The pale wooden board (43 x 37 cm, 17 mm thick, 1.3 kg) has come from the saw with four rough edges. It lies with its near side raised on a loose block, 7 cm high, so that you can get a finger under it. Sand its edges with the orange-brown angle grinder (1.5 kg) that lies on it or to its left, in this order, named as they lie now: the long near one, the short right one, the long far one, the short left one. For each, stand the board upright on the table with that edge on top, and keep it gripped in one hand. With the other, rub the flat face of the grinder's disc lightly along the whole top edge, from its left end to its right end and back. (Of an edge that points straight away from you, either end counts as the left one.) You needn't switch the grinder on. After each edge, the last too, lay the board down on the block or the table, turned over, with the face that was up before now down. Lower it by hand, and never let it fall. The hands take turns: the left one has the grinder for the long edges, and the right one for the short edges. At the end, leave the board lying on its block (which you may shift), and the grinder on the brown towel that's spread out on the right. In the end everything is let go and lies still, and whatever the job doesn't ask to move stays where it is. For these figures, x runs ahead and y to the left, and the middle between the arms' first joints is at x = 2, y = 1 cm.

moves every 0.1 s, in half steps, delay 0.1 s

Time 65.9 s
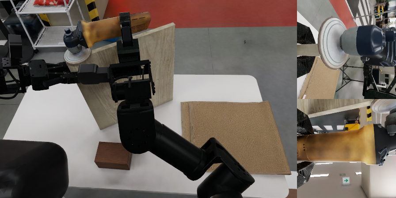C553 R477598398488495599503400495048e535646287 L442632379585535539541501409017e330616291

R559506523501502496490 L493510504
R564510528 L493508506
R565508524499504496490 L493508506
R568508527500506498490 L493510504
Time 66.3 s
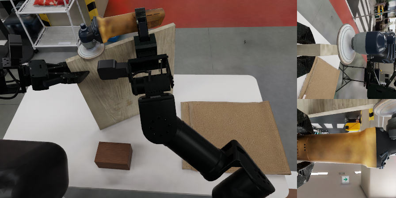C553 R488598402488494599501400494048e543643283 L442632379585535539541501409017e330616291

R564508530 L493510504
R563506524 L495508503
R569506525 L495508503
R568508529 L495508503
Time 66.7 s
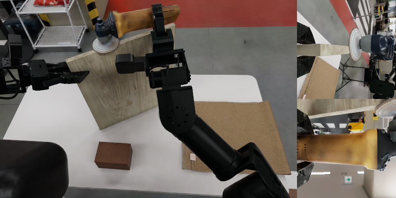C553 R499599407488494599500400494048e549641281 L442632379585535539541501409017e330616291

R563506524 L495508503
R567504526498504500490 L495508503
R568506527 L495508503
R565504524e510494491 L495508503
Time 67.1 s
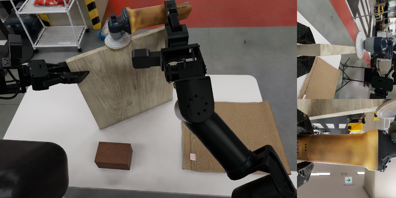C553 R509600412488494599500400494048e553638279 L442632379585535539541501409017e330616291

R569502525498504502490e509496494 L495508503
R568504527 L495508503
R565502524 L495508503
R571500525 L495508503
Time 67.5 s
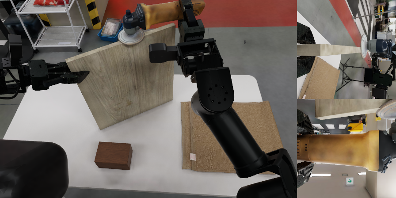C553 R520600417488494599501400495048e555636278 L442632379585535539541501409017e330616291

R572502529498502502490 L495508503
R567502524 L495508503
R571502525498506502490 L495508503
R570500527 L495508503
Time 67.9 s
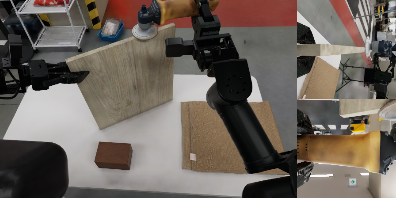C553 R531601422488495599501400495048e558633278 L442632379585535539541501409017e330616291

R565498524 L495508503
R573500524 L495508503
R574500526 L495508503
R567500522499504504490 L495508503
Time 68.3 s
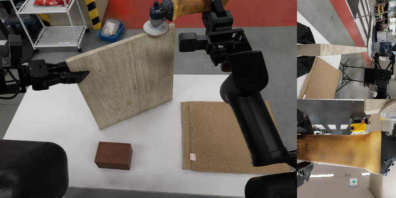C553 R541601427488495599502400495048e559630280 L442632379585535539541501409017e330616291

R560502519499504504490 L497506503
R551500517 L497506503
R521500503 L497506503
R487498489 L497506503
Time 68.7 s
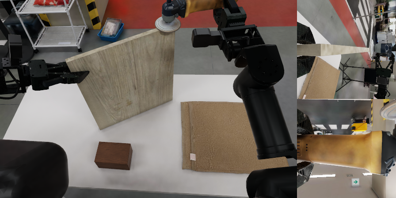C553 R551601431490495599502400495048e559627282 L442632379585535539541500409017e330616291

R449496475 L497506503
R427496470 L497506503
R441498477 L497506503
R446500478500496500490 L497506503
